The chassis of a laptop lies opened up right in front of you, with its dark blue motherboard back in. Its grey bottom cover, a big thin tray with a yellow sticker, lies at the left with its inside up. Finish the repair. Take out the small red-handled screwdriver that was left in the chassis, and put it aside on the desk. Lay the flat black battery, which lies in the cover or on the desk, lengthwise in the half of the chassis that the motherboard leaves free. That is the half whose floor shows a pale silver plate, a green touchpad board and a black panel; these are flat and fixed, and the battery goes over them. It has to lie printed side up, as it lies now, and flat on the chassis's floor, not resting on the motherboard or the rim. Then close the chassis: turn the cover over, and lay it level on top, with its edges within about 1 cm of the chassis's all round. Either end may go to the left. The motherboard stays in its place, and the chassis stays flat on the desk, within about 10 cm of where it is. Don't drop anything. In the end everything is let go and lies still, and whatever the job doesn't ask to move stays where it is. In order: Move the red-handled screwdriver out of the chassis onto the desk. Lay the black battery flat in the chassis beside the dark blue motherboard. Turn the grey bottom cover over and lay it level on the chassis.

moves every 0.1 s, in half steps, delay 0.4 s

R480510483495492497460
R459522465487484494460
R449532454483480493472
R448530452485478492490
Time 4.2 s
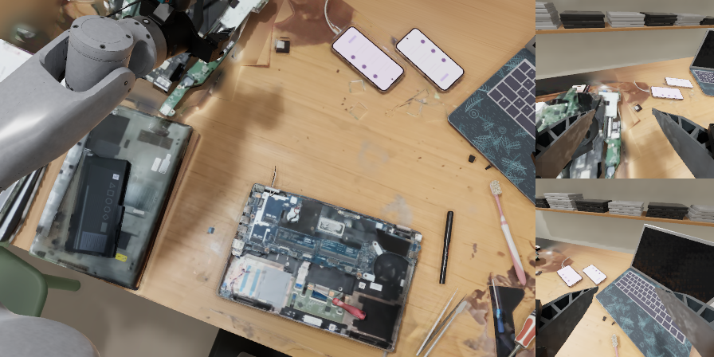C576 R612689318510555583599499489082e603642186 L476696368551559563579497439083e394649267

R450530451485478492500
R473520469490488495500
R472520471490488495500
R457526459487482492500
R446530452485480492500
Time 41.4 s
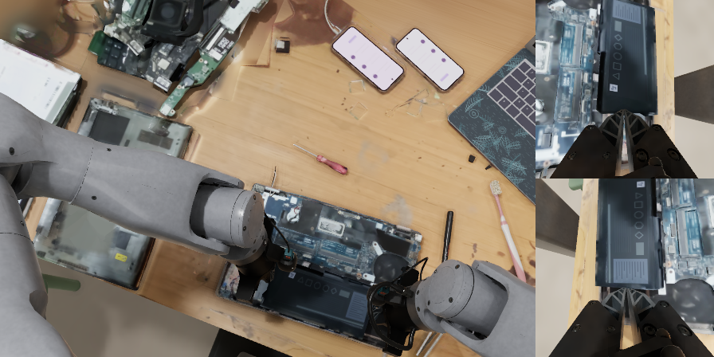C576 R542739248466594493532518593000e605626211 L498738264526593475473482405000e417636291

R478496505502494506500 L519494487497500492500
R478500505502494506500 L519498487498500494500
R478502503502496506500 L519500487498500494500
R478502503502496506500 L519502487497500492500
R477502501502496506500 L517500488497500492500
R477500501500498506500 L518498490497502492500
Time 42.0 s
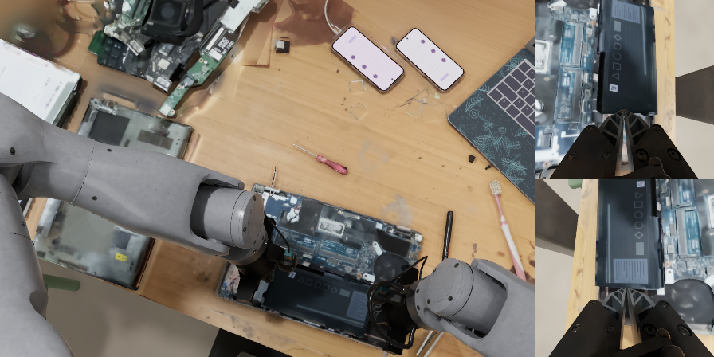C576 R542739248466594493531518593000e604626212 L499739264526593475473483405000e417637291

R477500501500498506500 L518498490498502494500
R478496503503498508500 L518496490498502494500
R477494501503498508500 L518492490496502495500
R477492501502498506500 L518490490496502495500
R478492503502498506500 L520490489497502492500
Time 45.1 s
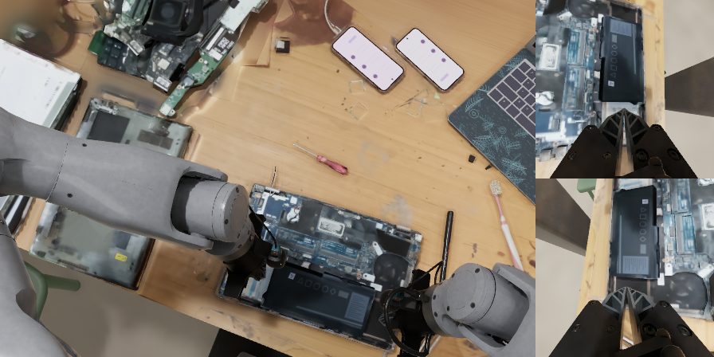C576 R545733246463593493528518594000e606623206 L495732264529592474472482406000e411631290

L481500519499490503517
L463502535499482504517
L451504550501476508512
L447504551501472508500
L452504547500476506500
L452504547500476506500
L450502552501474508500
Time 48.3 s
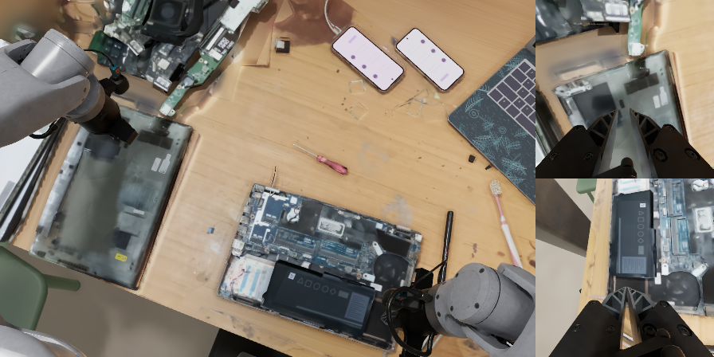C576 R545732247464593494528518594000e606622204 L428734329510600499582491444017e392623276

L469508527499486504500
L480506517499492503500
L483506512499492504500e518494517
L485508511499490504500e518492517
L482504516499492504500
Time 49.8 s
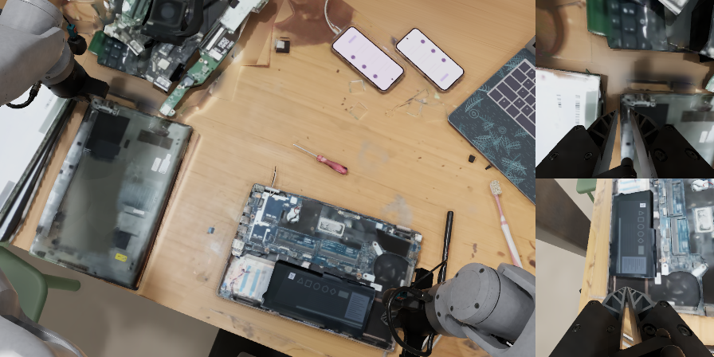C576 R545732247464593494528518594000e606622204 L411737345500600500596500472017e403624286

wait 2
L499506503
L499512504
L499512504
L499512503
L499514504
L501512502e519500513
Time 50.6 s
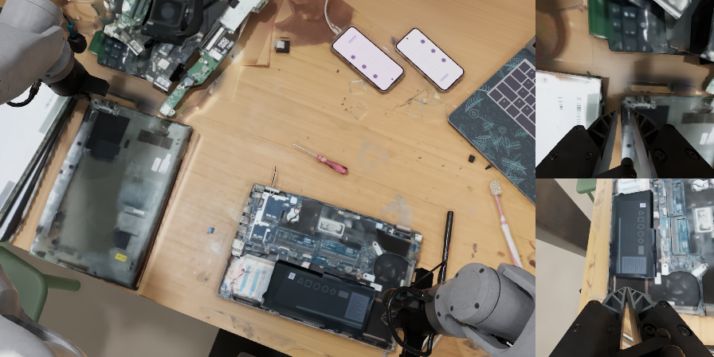C576 R545732247464593494528518594000e606622204 L411738346500600500596500472017e404624286

L500512500e519498513
L497510503
L499510503
L500508500
L499506498
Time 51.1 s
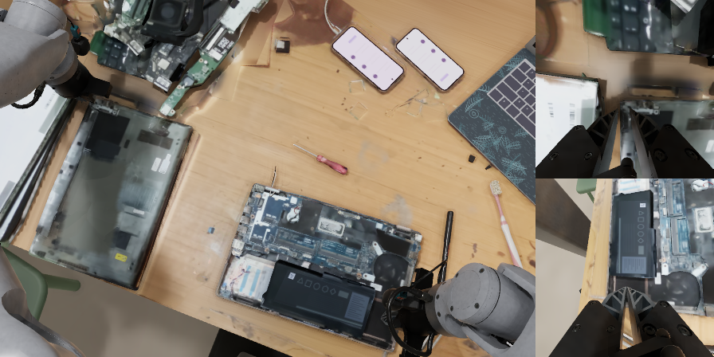C576 R545732247464593494528518594000e606622204 L411741347501600500596499472017e407626288

L500504500
hold
L500504500
L500504500
L500504500e513496508
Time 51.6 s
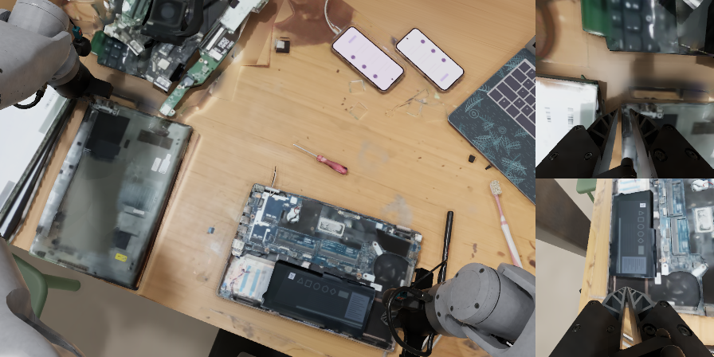C576 R545732247464593494528518594000e606622204 L411743347500600500596500472017e409627289

L500500500
L500500500500500500500
hold
hold
L499500498500500500483
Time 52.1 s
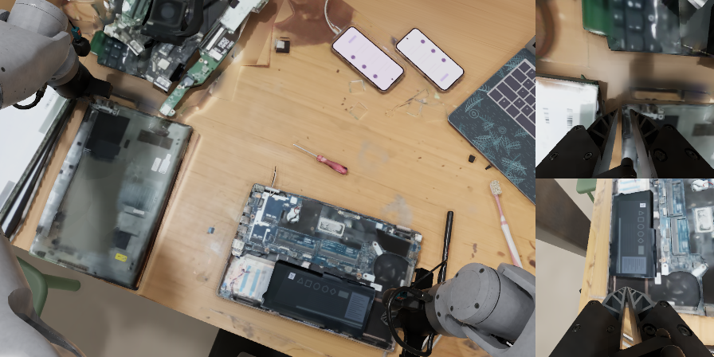C576 R545732247464593494528518594000e606622204 L411743347501600500596499472017e410627290

L499500498500500500483
L499500498500500500495
hold
hold
hold
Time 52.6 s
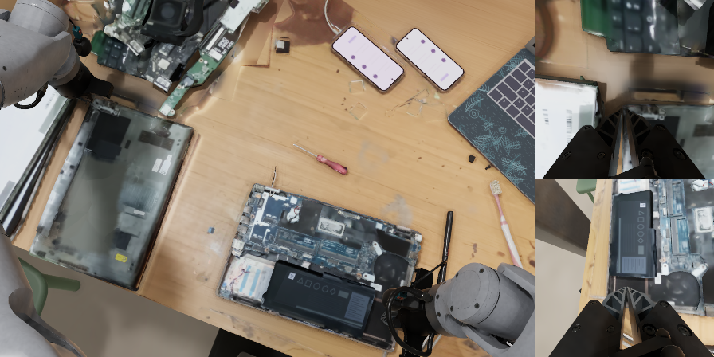C576 R545732247464593494528518594000e606622204 L411743348501600500596499472004e410626290

L498498494
L497496491
L497480492508498497498
L499464496513498496498
L502448499518500492498
L502440499520500491498
L502442499520498491498
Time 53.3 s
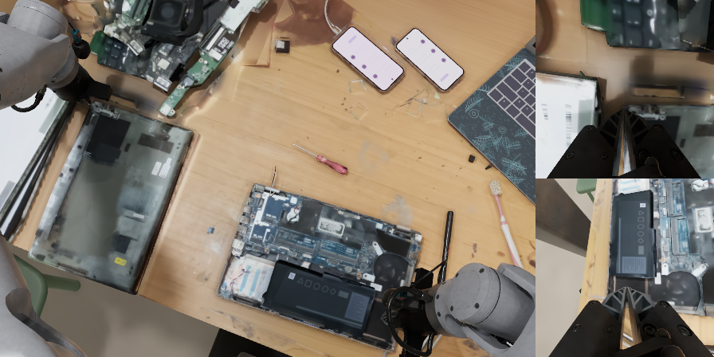C576 R545732247464593494528518594000e606622204 L410743346500600501596500472002e408625288

L505446503518498492498
L506460504513500494498
L504470507509500495498
L502484506506500498498
L502492506
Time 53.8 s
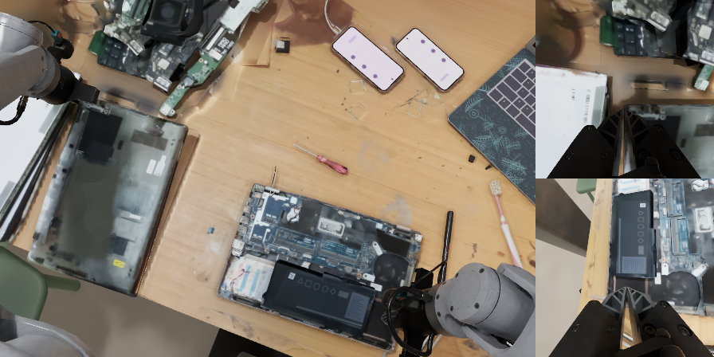C576 R545732247464593494528518594000e606622204 L409731344505599516596500472002e393617277

L502494506
L500494506
L500496506
L502496506
L502496506
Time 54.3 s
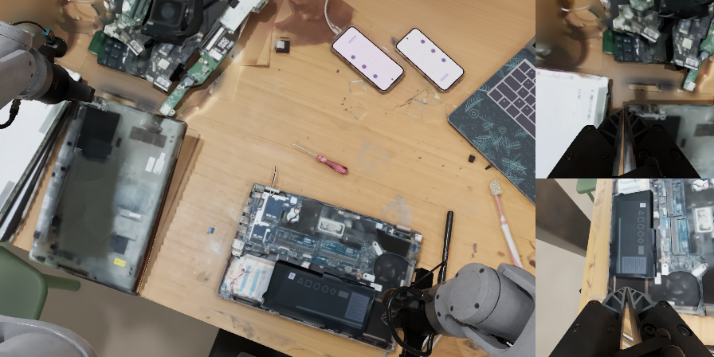C576 R545732247464593494528518594000e606622204 L410727344507598521596499472002e388616272

L501498504
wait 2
R499498503507494502536 L513498506500504500498
R496496508514490504536 L527498510500508500498
R495492510520486508525 L549498513502516499498
R495490510524482509507 L562500515500520500498
R496490508523484507500 L570500513500522500498
R496492506521488506500 L571500512500524500498
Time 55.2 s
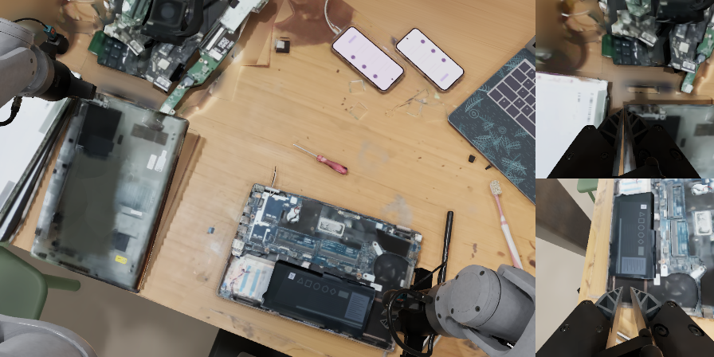C576 R545731247463593496525515596019e607622203 L412726346508597521596499471002e389616273

R496492508518488504500 L568502507500522500498
R496492508516488505500 L570502507500522500498
R496492508519488506500 L570502502498522501498
R497494505517488507500 L568502503500522500498
R497494505517488507500 L569504498500522500498
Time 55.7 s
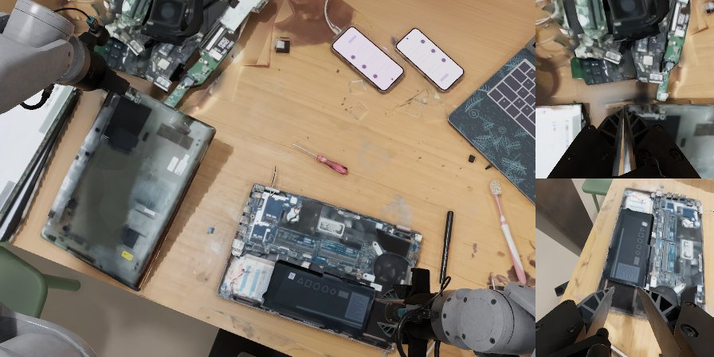C576 R544729250457590508510496599035e607621197 L428725350512597521589499454002e396614280

R499494509518488504500 L571504493498522501498
R498494507516488505500 L570502494498522501498
R496494506516488505500 L568502490500522500498e527508517
R497496505518488504500 L570502488500522500498e526508515
R497496503517488507500 L570504481497522499498
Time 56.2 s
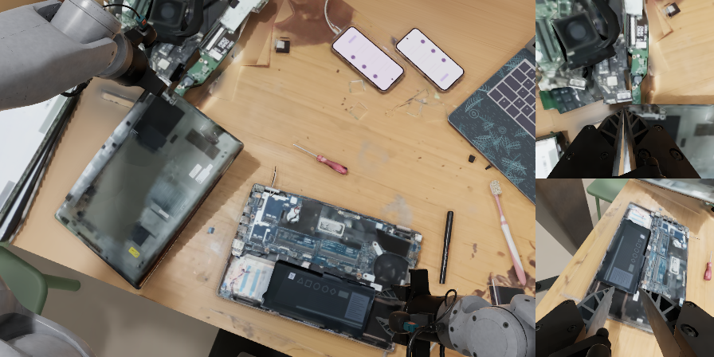C576 R542727252450585518499479598035e607621192 L446725351516597518578499438002e405613287

R499496503517488507500 L569504479498522501498
R499496504518488504500 L569504479500522500498
R499496504516488505500 L570502477500522500498
R497496503516488505500 L566502472500522500498
R497496505516488505500 L568500469499524498498
